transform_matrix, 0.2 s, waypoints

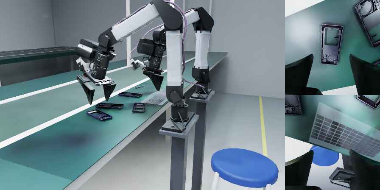R 190 -18 80, 21 8 -97, 42 -91 1, 80. L 331 289 75, 39 -12 -92, -34 -94 -2, 79. Camera -227 1099 348, 39 -88 -26, -91 -40 0
right matrix: 0.883 0.419 0.210 0.190 0.412 -0.908 0.081 -0.018 0.225 0.015 -0.974 0.080; gripper: 0.080
left matrix: 0.859 -0.336 0.386 0.331 -0.316 -0.942 -0.116 0.289 0.402 -0.022 -0.915 0.075; gripper: 0.079

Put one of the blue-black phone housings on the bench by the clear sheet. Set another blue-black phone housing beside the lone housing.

right matrix: 0.363 0.927 0.090 0.202 0.904 -0.374 0.206 0.057 0.225 0.006 -0.974 0.074
left matrix: 0.824 -0.430 0.368 0.320 -0.390 -0.903 -0.181 0.295 0.410 0.006 -0.912 0.041; gripper: 0.081
